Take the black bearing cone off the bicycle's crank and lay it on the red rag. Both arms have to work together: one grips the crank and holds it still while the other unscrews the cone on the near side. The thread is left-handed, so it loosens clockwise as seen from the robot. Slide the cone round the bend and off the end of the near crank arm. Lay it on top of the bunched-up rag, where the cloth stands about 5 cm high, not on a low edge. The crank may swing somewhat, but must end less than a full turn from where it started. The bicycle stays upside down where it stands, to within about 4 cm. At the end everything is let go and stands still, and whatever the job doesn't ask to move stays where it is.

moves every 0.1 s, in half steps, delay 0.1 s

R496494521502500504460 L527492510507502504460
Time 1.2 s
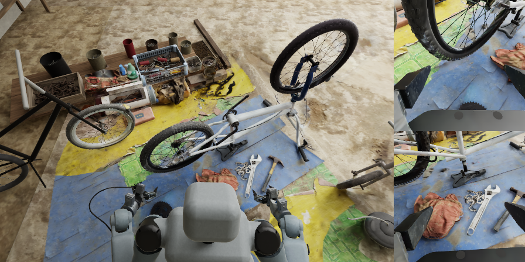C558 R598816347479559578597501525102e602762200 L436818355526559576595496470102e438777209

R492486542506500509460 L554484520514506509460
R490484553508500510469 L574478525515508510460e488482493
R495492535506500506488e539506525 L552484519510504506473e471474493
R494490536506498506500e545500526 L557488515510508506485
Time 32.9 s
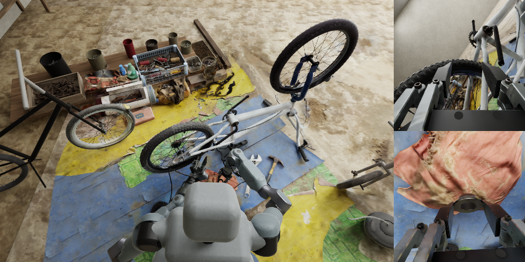C558 R548879376475594478569501428043e609793314 L518786386542493591557579480044e416800261

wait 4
R501522503
R500540504
R500538500
R501532498e501494510
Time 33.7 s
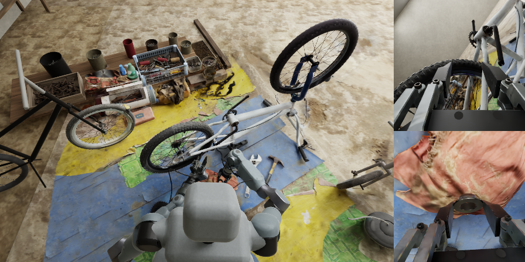C558 R548883377475594478569501428043e608793314 L518786386542493591557579480044e416800261

R500528500e502492511
R504524500
R504520500
R500518500
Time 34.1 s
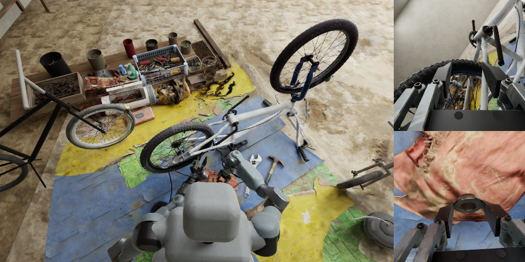C558 R548889377476594477569501428043e607793316 L518786386542493591557579480044e416800261

R500514500
R501514498
R501514498
R499514497e503494507
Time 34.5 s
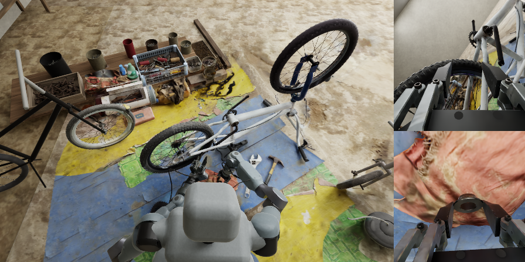C558 R548891377476594478569501428043e606793316 L518786386542493591557579480044e416800261

R499510497e504494505
R503504499
R503500502
R503500502
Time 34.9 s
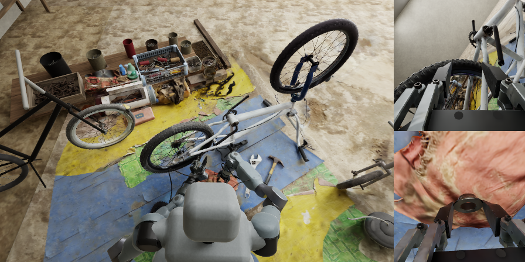C558 R548893376476594477570501428043e606793317 L518786386542493591557579480044e416800261

hold
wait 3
R500500500500500500520
R500500500500500500520
R500500500500500500517
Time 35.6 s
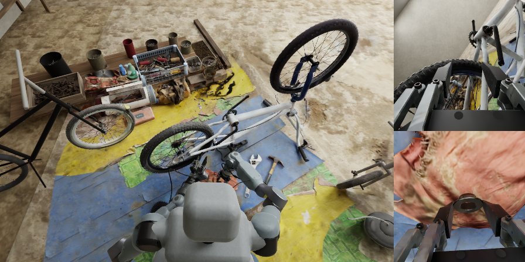C558 R548893377476594477569501428049e606793317 L518786386542493591557579480044e416800261

R500500500500500500506
hold
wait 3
R511458509
R522416521
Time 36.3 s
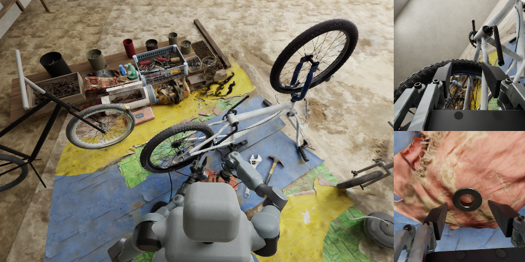C558 R548892376476594477569500428061e607792317 L518786386542493591557579480044e416800261

R524392537
R521390534
R510436518
R501478510
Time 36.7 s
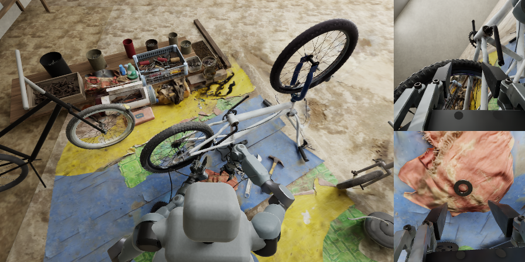C558 R554873382476594477569500428061e612787319 L518786386542493591557579480044e416800261

R496500495
R496502495
R496500495
R498500496
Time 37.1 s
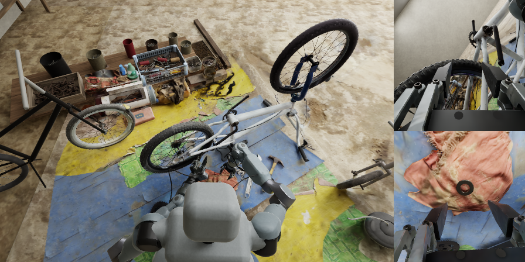C558 R554872382476594478569501428061e613786319 L518786386542493591557579480044e416800261

R497500498
hold
hold
hold
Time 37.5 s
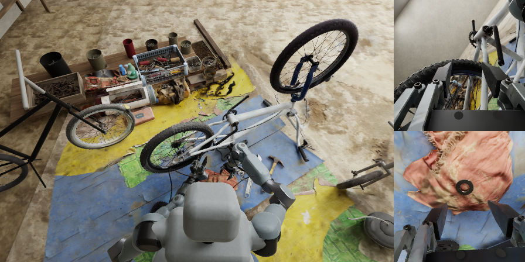C558 R554872382476594478569501428061e613786319 L518786386542493591557579480044e416800261

hold
hold
hold
hold
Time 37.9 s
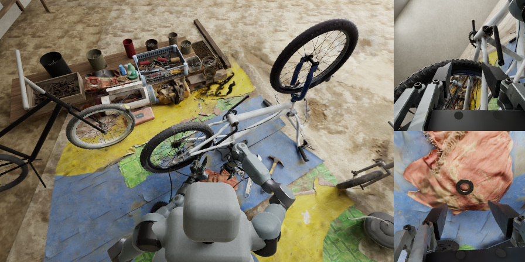C558 R554872382476594478569501428061e613786319 L518786386542493591557579480044e416800261

done
